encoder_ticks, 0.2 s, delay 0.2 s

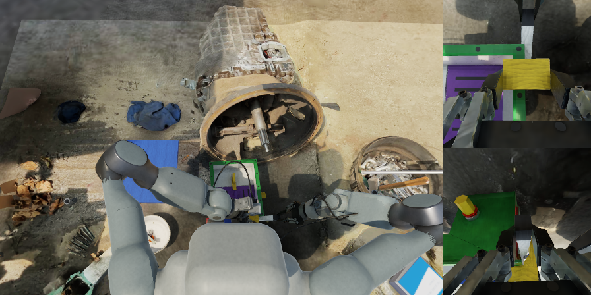R joints 11 31 -107 90 -144 -19 22, 284 -199 143, -4 65 -76, -100 -6 0, 19. L joints -17 -71 102 -106 -78 21 -15, 281 -97 187, 5 -48 -88, -99 -10 0, 52. Camera 7 17 1583, 38 1 -93, 2 -100 -1
2173,2400,828,3068,405,1837,2297,19,1855,1235,3212,843,1156,2286,1882,52

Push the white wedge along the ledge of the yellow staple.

2170,2411,830,3080,409,1855,2284,0,1858,1235,3216,845,1155,2289,1881,11
